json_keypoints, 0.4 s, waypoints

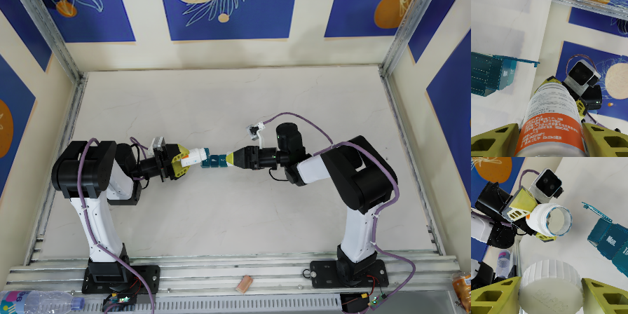R 312 4 103, 11 97 -22, 47 -24 -85, 40. L 329 135 90, 32 -94 -8, 23 0 97, 43. Camera -178 -11 956, 50 0 -86, -2 -100 -2
{"right": {"points": [298.4, -112.7, 129.4, 297.6, 11.1, 128.9, 325.9, -3.6, 77.7]}, "left": {"points": [290.5, 248.7, 98.6, 336.1, 135.4, 119.9, 321.5, 135.3, 59.1]}}

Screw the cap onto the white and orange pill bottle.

{"right": {"points": [283.0, -89.6, 128.9, 303.9, 24.4, 96.1, 306.0, 16.9, 77.6]}, "left": {"points": [288.7, 255.6, 87.6, 329.4, 142.3, 88.2, 325.2, 142.5, 68.6]}}
